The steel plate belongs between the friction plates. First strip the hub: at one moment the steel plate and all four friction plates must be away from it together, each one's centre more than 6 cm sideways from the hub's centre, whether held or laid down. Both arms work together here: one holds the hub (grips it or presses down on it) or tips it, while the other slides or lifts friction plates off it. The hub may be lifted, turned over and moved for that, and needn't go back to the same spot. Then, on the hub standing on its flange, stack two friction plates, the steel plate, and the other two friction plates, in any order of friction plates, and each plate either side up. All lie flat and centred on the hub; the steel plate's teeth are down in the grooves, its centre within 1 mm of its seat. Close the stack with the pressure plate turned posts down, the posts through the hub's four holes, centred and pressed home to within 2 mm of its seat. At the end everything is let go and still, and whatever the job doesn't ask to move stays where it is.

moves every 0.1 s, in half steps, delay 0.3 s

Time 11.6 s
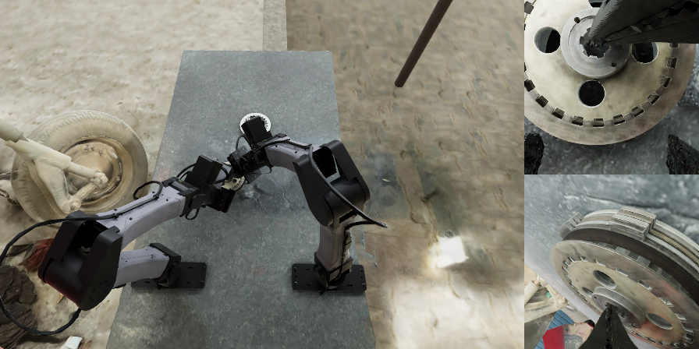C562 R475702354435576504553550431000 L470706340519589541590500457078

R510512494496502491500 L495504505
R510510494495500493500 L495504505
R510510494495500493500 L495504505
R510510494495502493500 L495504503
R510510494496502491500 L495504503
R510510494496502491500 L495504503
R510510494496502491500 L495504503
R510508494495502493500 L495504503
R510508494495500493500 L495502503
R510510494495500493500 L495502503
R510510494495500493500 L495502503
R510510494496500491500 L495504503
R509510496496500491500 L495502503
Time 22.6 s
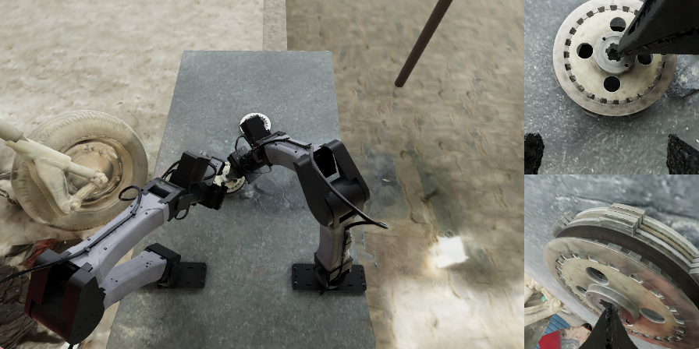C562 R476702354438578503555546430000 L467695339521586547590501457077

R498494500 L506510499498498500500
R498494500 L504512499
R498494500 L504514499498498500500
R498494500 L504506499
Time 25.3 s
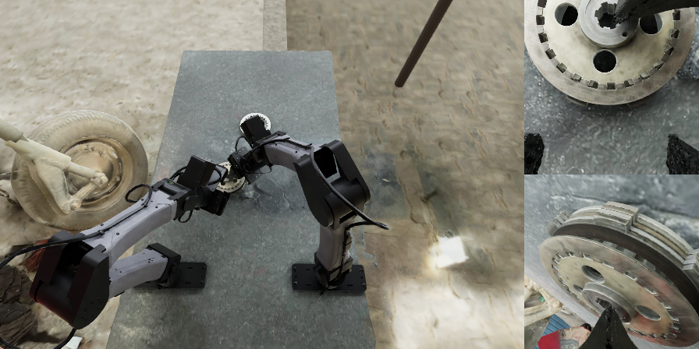C562 R477702353438578502555545430000 L467703337519590539590500457077

R495502503 L501494504
R497502503 L499494504
R497502503 L499494504
R497504503 L499494504
R495504503 L501494504
R495504503 L499494504
R497504503 L499494504
R497506503 L499494504
R497506503 L499494504
R497506503 L499494504
R495508503 L499494504
R497508503 L501494504
R497508503 L502494502
R498508502 L502494502
R496508501 L502494502
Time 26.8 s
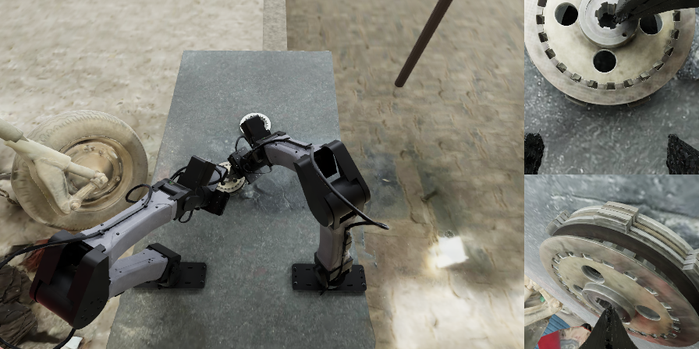C562 R477702353438578502555545430000 L467703337519590539590500457077

R498508502 L502494502
R498508502 L502494502
R498508502 L502494502
R498508502 L502494502
R498508502 L502494502
R498506502 L502496502
R498506502 L502496502
R498504502
R498504502
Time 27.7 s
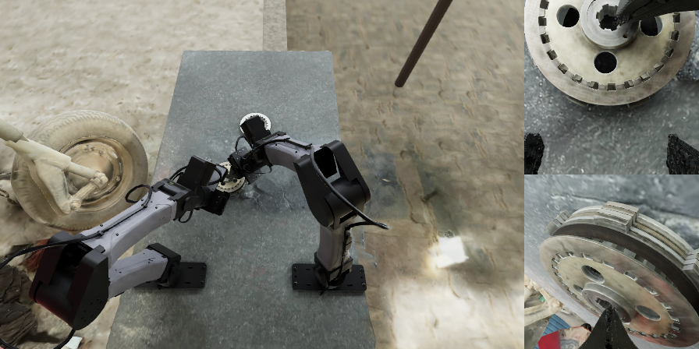C562 R477702353438578502555545430000 L467703337519590540590500457077

R498502502
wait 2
R498500502 L503508507
R497498503 L506518510498500502500
R495498503 L509526516
R495498503 L510530519
R495496503 L510522519
R497496503 L509512516
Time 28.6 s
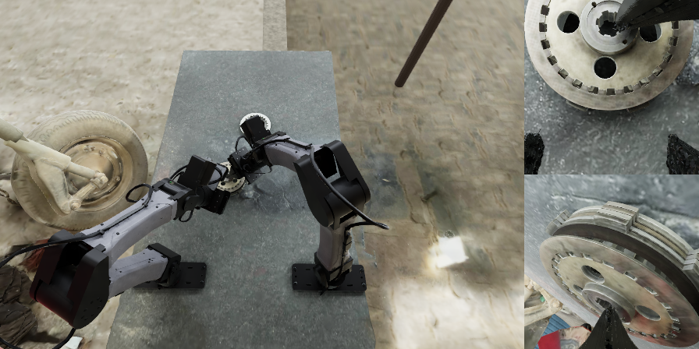C562 R477702353438578502555545430000 L468703338519590540590500457077

R497496503 L506506511
R497494503 L503506507
R495494503 L503506505
R495494503 L501506504
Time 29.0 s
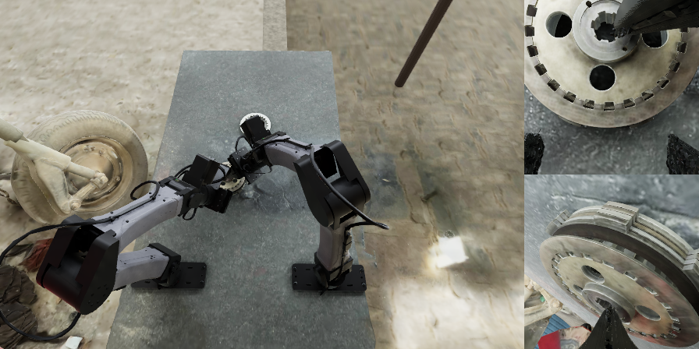C562 R477702353438578502555545430000 L469706339518590539590500457077

R495494503 L502506502
R497494503 L502508502
R497494503 L502508502
R497494503 L502508502
R495494503 L500508502
R497494503 L502508502
R497494503 L502508502
R497494503 L502508502
R497496503 L502508502
R497496503 L500508502
R497496503 L500506502
R497496503 L500504502
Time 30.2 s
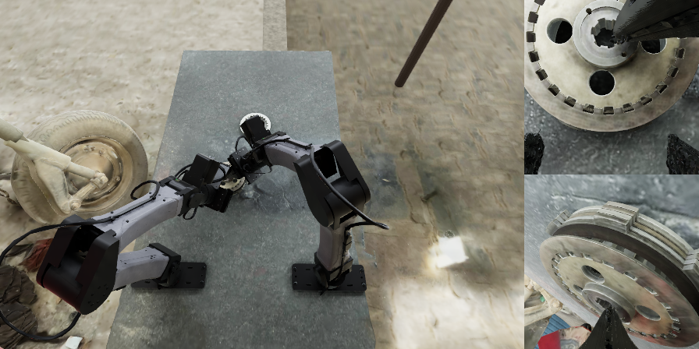C562 R477702353438578502555545430000 L469706340518590540590500457077

R497496503
R497496503
R497496503
R497496503
R499496504
R500498502
hold
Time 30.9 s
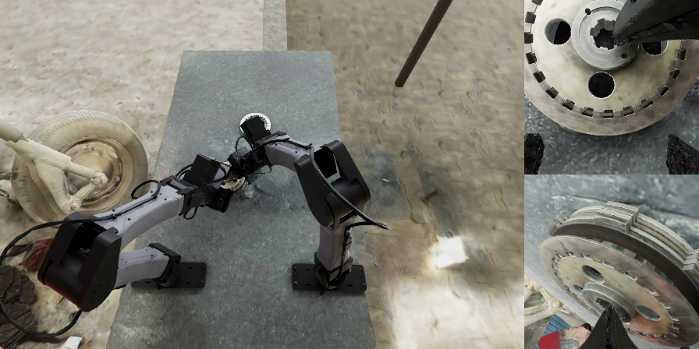C562 R477702353438578502555545430000 L469706340518590540590500457077

hold
hold
hold
R498500502
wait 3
R500502502
hold
L500484498500500498500
L499466496502500498500
R498504502 L491450492505498497500
R498504502 L484442488505496497500
L481436486510494494500
L481434486512494492500
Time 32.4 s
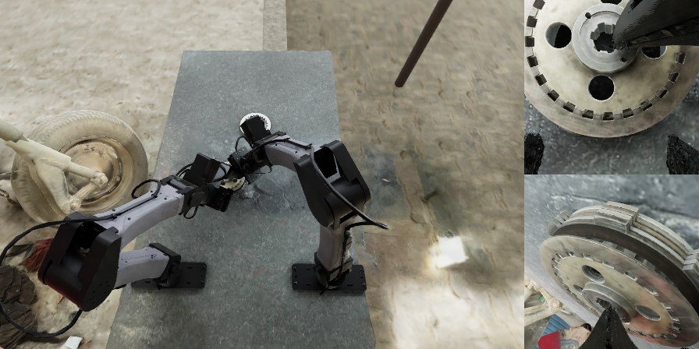C562 R477702353438578502555545430000 L469705341519589541590500457077

L482440488511496494500
R500502502 L485448493510496494500
L487470493505496497500
L487486493
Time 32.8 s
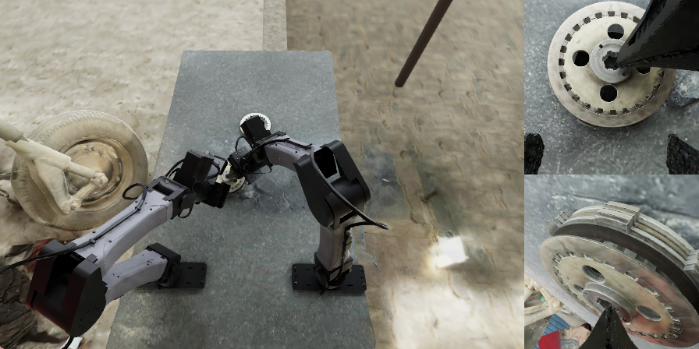C562 R477702353438578503555546430000 L468694341522584549591500459077

L494514489494498501500
L499532487491500502500
L499534485491502504500
L501542484489502504500
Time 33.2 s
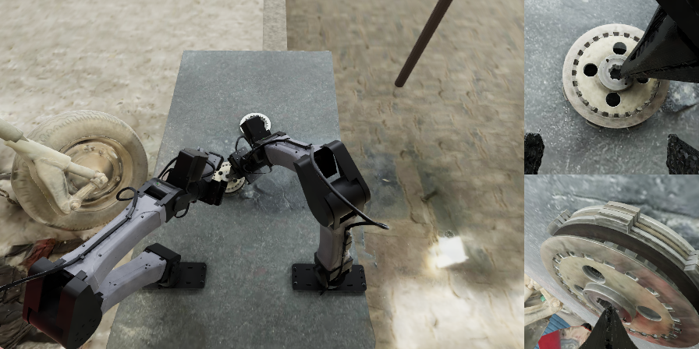C562 R477702353438578503555546430000 L467690341523582553592500460077

L501544484489502504500
L503538486491502502500
L503536484491504502500
L503532484493504503500
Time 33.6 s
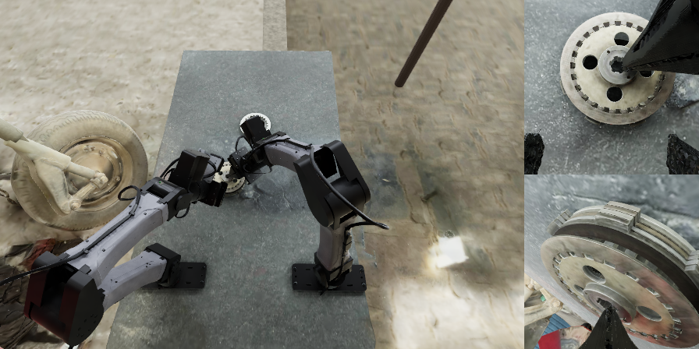C562 R477702353438578503555546430000 L467693341522584550592500460077

L503532484493504503500
L504534482491504502500
R500502500 L503528484493502503500
R500504500 L503528484493504503500
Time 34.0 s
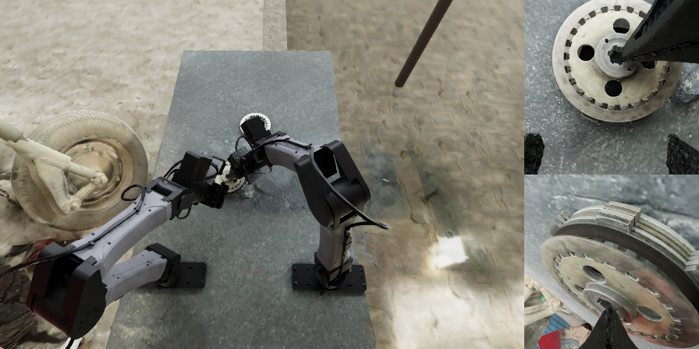C562 R477702353438578503555546430000 L467696340521586547591500459077

L502528482493504503500
L500530482491502502500
L500526482494502501500
L499522484
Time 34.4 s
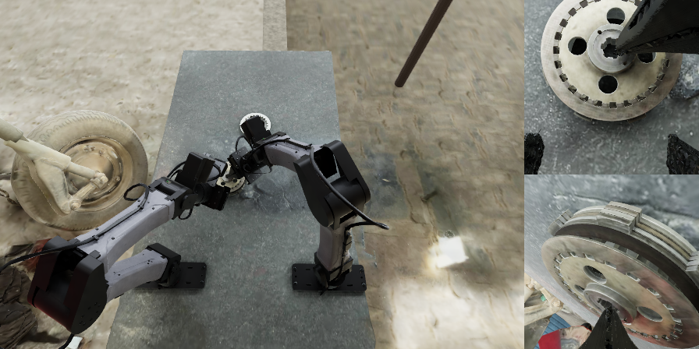C562 R476702353437578503554546430000 L468699340520587545591500458077

L499518484
L501514486
R500504498 L501514486
L501514486
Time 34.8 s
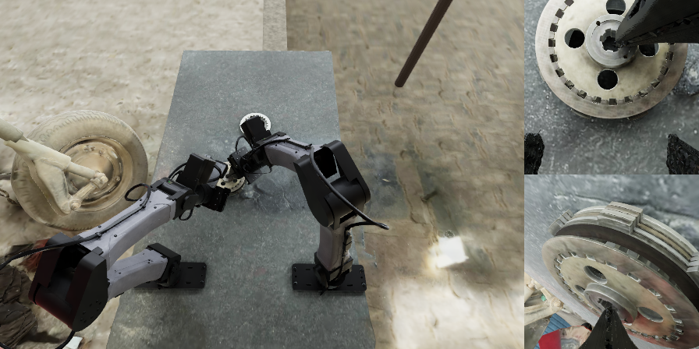C562 R476702353437578503554546430000 L468700339520588543591500458077

L501514486
L499514485
L499514485
L499512487
L500508490
R502502498 L500508492
L500508492
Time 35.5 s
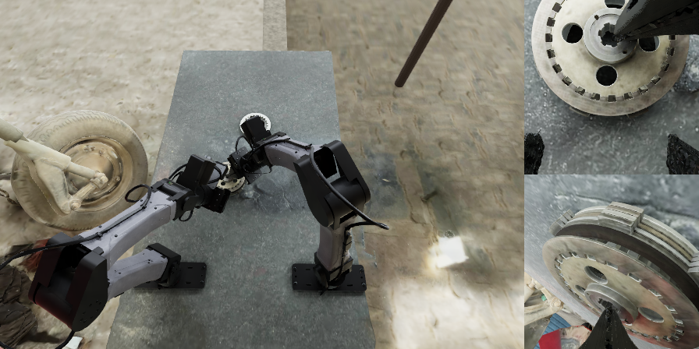C562 R476702353437578503554547430000 L468701338520588543591500458077

L500508492
R500500498 L500508492
L500508492
L500506492
L501502494
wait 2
R500498498
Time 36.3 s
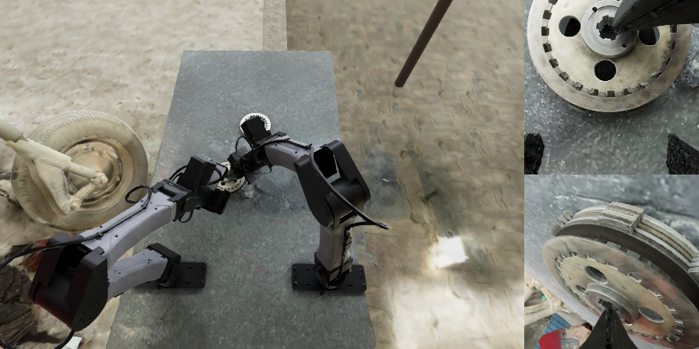C562 R476702353437578503554547430000 L468702338520589542590500457077

hold
L505500507
L509502514503500497500
R500496498 L512512519502500498500
L514522521500500500500
R500496498 L511520515
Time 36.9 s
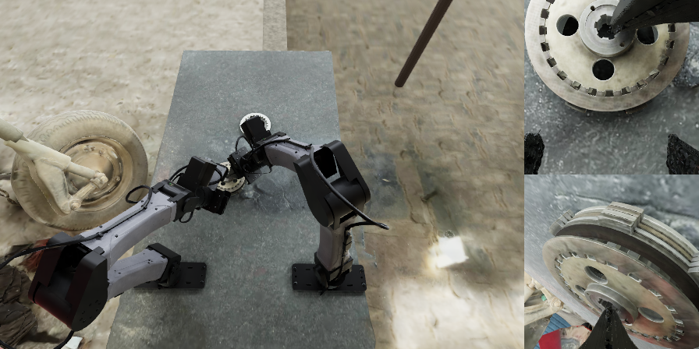C562 R476702353437578503554547430000 L468702338520588542591500458077

R500496498 L507520514498500502500
R500496498 L504510509
R500494498 L503508507
R500494498 L501504504
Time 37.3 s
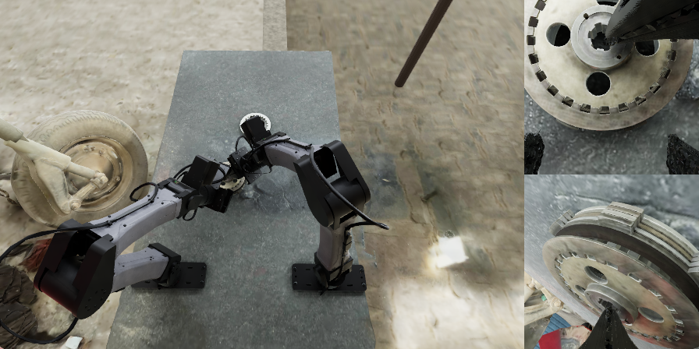C562 R476702353437578503554547430000 L470705340520589542590500457077

R500494498 L501504504
R500494498 L501504504
R500494498 L500504502
R500494498 L500504502
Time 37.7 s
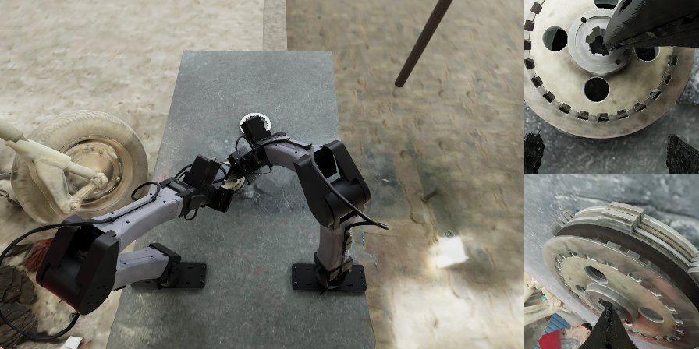C562 R476702353437578503554547430000 L470705340520589542590500457077

R500494498 L500504502
R500494498 L500504502
R500494498 L500504502
R500494498 L500504502
R500494498
R500494498
R500494498 L501498504
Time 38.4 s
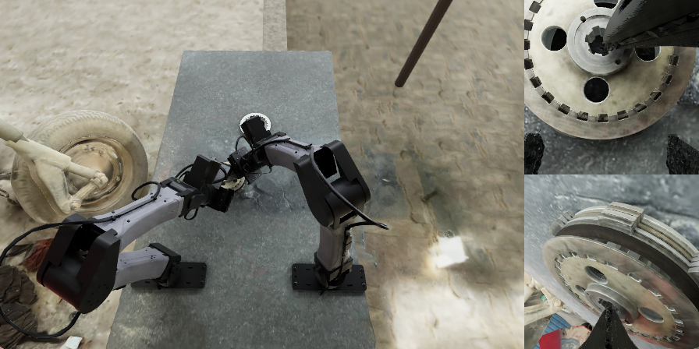C562 R476702353437578503554547430000 L470706340520589541590500457077

R500494498
R500494498
R500494500
R500494500 L502496502
R500494500 L502498502
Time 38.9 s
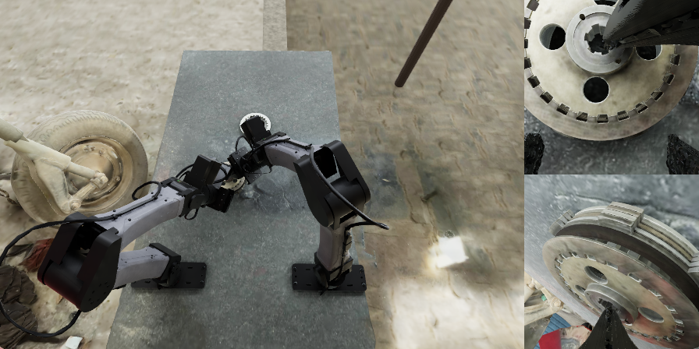C562 R476702353437578503554547430000 L470706340520589541590500457077

R500494500 L502498502
R500494500 L502498502
R500494500
R500494502
R500494500
R500494500
R500494500
R500494500
R500494500
R500494500
R500496500
R500496502
R500496502
hold
R500498502
hold
R500500502
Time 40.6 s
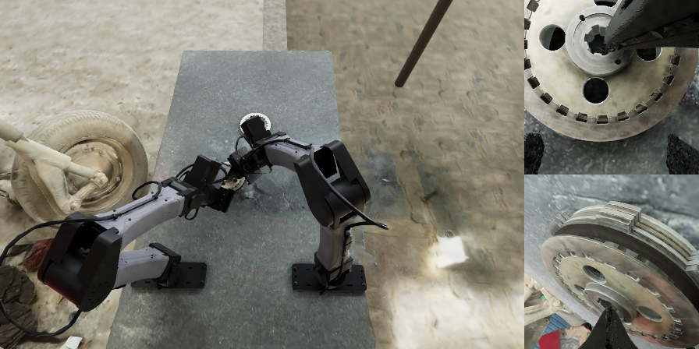C562 R476702353437578503555546430000 L470706341520589541590500457077

hold
R500502502
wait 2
R500504502
R500504502
R500506502
R500506502
R500506502
R500508502
R500508502
R498508502
R500510502
R500510502
R500512502 L495506503498498500500
R500512500 L495504503
R500514500 L497504503
R500514500 L498502502
R500516500 L498502502
R500516500 L498502502
R500516500 L498502502
R500518500 L498502502
R500518500 L498502502
R500518500 L498502502
R500518498 L492498490498498502500
R500518498 L486492481495498503500
R500518498 L479478475
R500518498 L472464469498496502500
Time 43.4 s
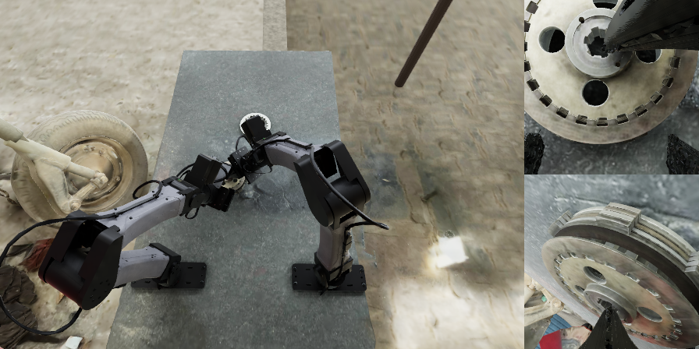C562 R477702354437578503554546430000 L470706341520589541590500457077

R500518498 L474444476507496497500
R501516496 L478436479511498496500
R501516496 L481444482509498496500
R501516496 L483456484507498497500
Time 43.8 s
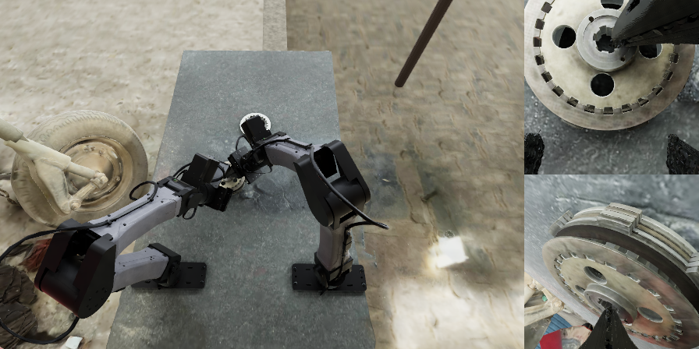C562 R476702354437578503554547430000 L469702340520588543591500459077

R501516496 L485478484
R501514496 L487492485
R501514496 L491514484493500505500
R503514497 L496526481493502505500
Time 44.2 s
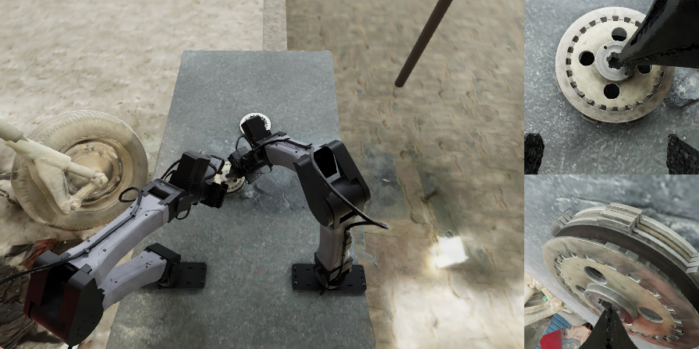C562 R476702354437578503554547430000 L467693340522583550592499460077

R503514495 L498536479491504504500
R503514495 L500542480490504506500
R503512495 L502544480490506506500
R503512495 L502536482491506504500
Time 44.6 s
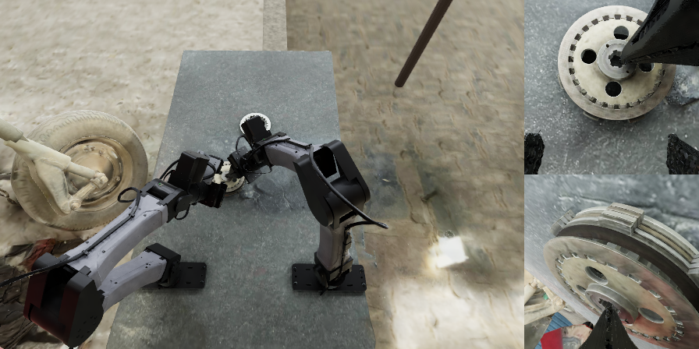C562 R476702354436577503554548430000 L467693340522584550592500461077

R503510495 L503532484493506505500
R503510495 L505532485493506505500
R503508495 L505530485493506503500
R503508495 L504530482493506505500
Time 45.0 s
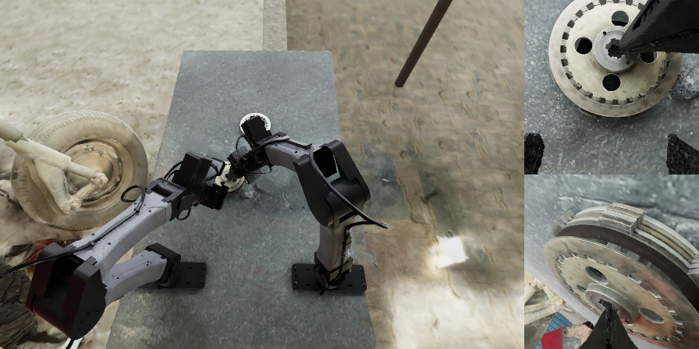C562 R476702354436577504554548430000 L467697340520586546592500460077

R503508495 L502530482495506505500
R503506495 L500528480495506505500
R503506495 L498524481495504503500
R503504495 L496520481495504503500
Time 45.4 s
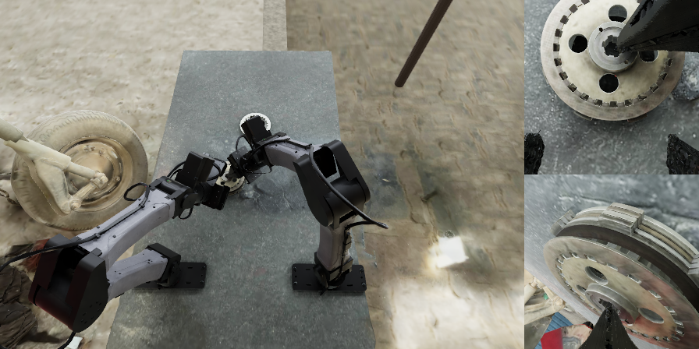C562 R476702354436577504554548430000 L468699340520587544591500460077

R503504495 L496520481495504503500
R503502495 L496520481495504503500
R503502495 L496520481495504503500
R503500495 L496520481495504503500
R503500495 L496520481495504503500
R503498495 L496520481495504503500
R503498497 L496516483497504503500
R503496497 L499510487
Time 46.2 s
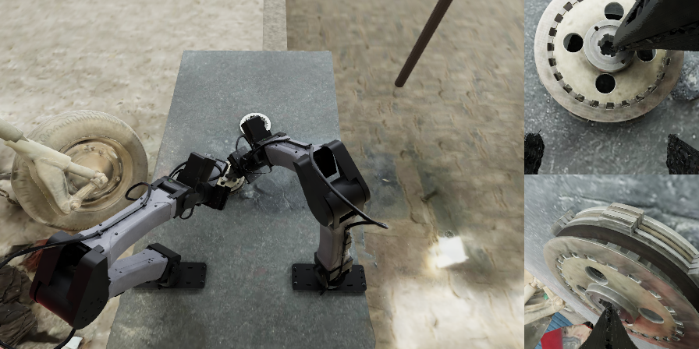C562 R476702354436577504554548430000 L468700340520588544591500459077

R503494497 L501502494
R503494497
R503492497
R503494497
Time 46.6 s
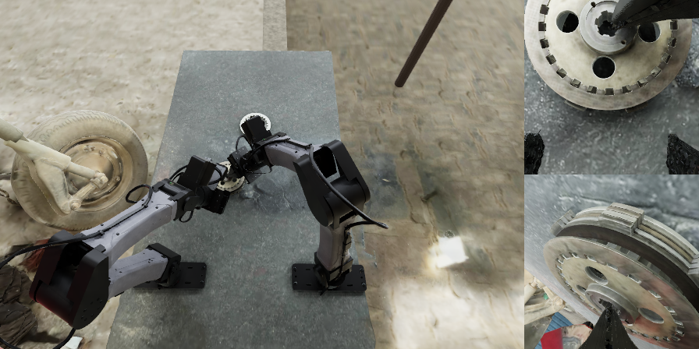C562 R476702354436577504554548430000 L467703338519589541591500458077

R503494497
R503494497
R501494496
R503494497
R503494497
R503494497
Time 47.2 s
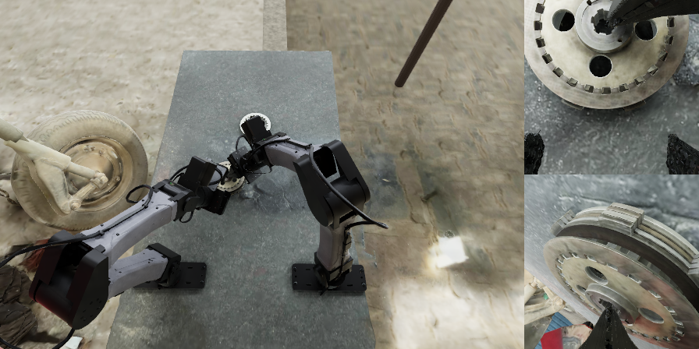C562 R476702354436577504554548430000 L468703337519589541591500457077

R503494497
R503494497
R503472497
R505452497498498500500
R504432499500496502500
R503414507503496503500
R502416511503486505500
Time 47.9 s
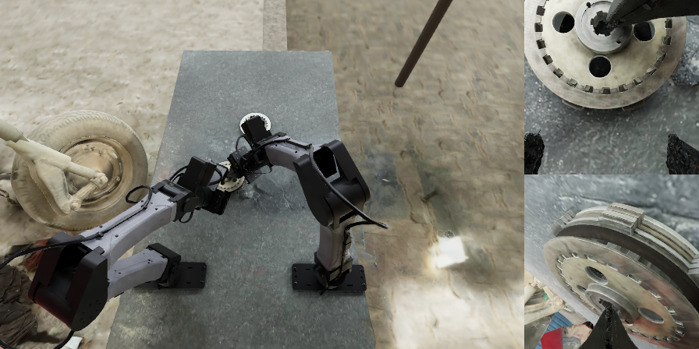C562 R476702354436577503554547430000 L468702337520589542590500457077

R505422515501478504500
R507430514498468508500
R509446506494460507500
R509466486489450504500
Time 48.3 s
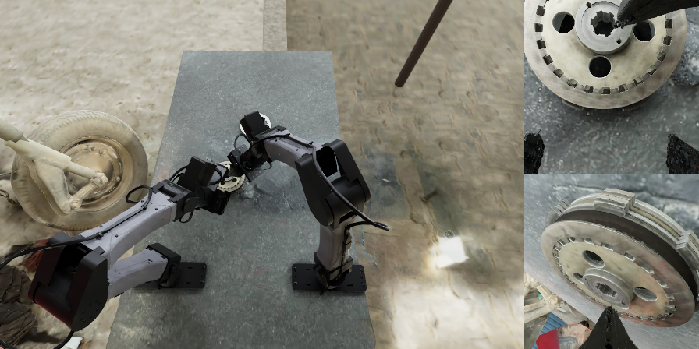C562 R477698353439579499557543430000 L468702337520589542590500457077

R510472473485444503500
R505468477490454506500
R502464482494468507500
R500458490498480510500
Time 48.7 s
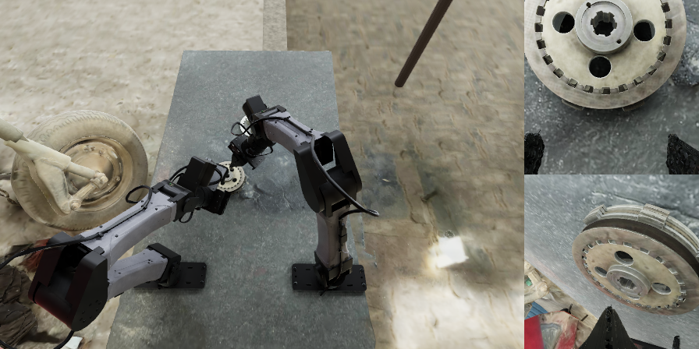C562 R479695357441580487568541439000 L468702337520589542590500457077

R495456497500488510500
R494460501500492510500
R497464497500494510500
R496464499498496510500
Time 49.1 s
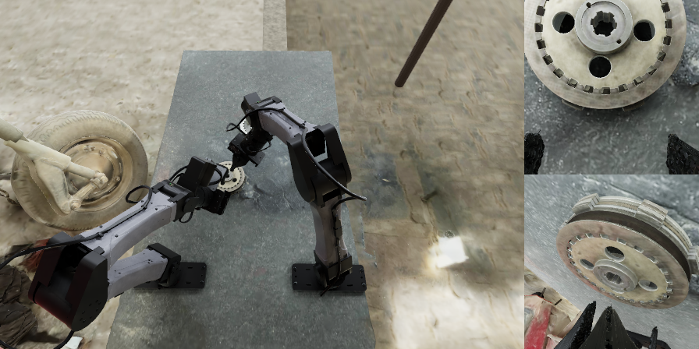C562 R479695356445580476578538450000 L468702337520589542590500457077

R494464501500498510500
R494464501500498510500
R493464503500498510500
R494464501500498510500
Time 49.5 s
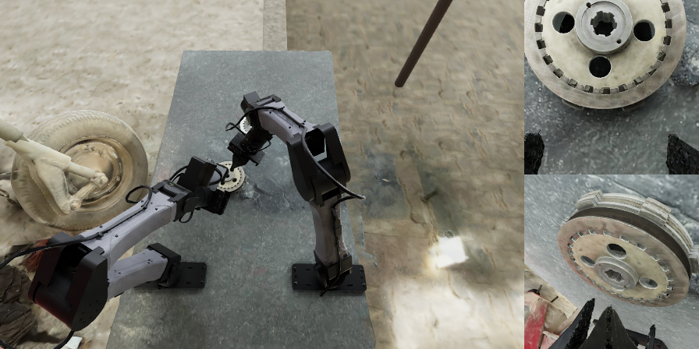C562 R479695356445580475579538451000 L468702337520589542590500457077

R494464501500498510500
R494464501500500510500
R494464501500500510500
R494464501500500510500
R494464501500500510500
R494464501500500510500
R496466501500500508500
R495470503501498506500
R497474503
R498480502
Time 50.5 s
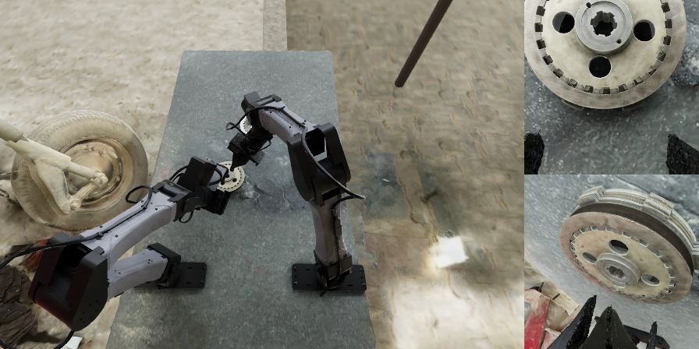C562 R479694356444579474578539451000 L468702337520589542590500457077

R500486500
R500490498
R500490500
R500490500
